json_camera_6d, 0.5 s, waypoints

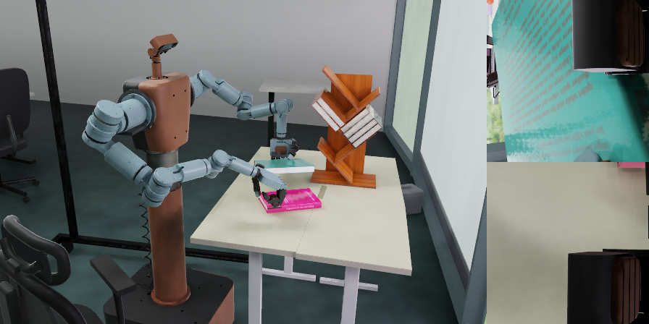R 88 148 1854, -42 83 37, -88 -47 5, 45, tips -75 -72 110, -80 -124 116, -59 -139 115, -14 -82 63, 5 -92 54. L 221 8 2249, 5 36 -93, -36 87 32, 20, tips -65 85 94, -74 119 110, -50 129 109, -12 83 62, 8 91 53. Camera 856, 0 -94 -34
{"right": {"position": [0.088, 0.148, 1.854], "rotation": [-0.220, 0.306, -0.926, -0.883, -0.467, 0.055], "gripper": 0.045, "thumb": [-0.075, -0.072, 0.110], "index": [-0.080, -0.124, 0.116], "middle": [-0.059, -0.139, 0.115], "ring": [-0.014, -0.082, 0.063], "little": [0.005, -0.092, 0.054]}, "left": {"position": [0.221, 0.008, 2.249], "rotation": [-0.930, -0.324, -0.173, -0.365, 0.873, 0.323], "gripper": 0.020, "thumb": [-0.065, 0.085, 0.094], "index": [-0.074, 0.119, 0.110], "middle": [-0.050, 0.129, 0.109], "ring": [-0.012, 0.083, 0.062], "little": [0.008, 0.091, 0.053]}}

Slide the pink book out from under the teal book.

{"right": {"position": [0.106, 0.130, 1.927], "rotation": [-0.266, 0.301, -0.916, -0.872, -0.479, 0.096], "gripper": 0.047, "thumb": [-0.075, -0.072, 0.110], "index": [-0.080, -0.124, 0.116], "middle": [-0.058, -0.138, 0.114], "ring": [-0.014, -0.082, 0.063], "little": [0.005, -0.092, 0.054]}, "left": {"position": [0.221, 0.008, 2.249], "rotation": [-0.930, -0.323, -0.173, -0.364, 0.874, 0.323], "gripper": 0.013, "thumb": [-0.065, 0.085, 0.095], "index": [-0.074, 0.120, 0.110], "middle": [-0.050, 0.129, 0.109], "ring": [-0.012, 0.082, 0.061], "little": [0.008, 0.092, 0.053]}}
